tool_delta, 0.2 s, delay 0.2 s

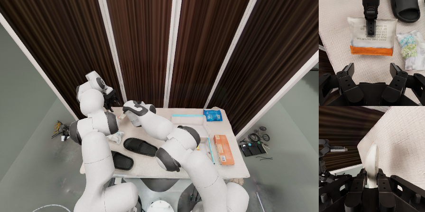R -243 927 698, -69 63 37, 55 78 -30, 15. L -333 909 744, 41 88 -22, -48 0 -88, 72. Camera 1060, 3 76 65, 100 -3 0

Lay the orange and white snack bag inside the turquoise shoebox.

R497512445499496496499 L519499483503504471513
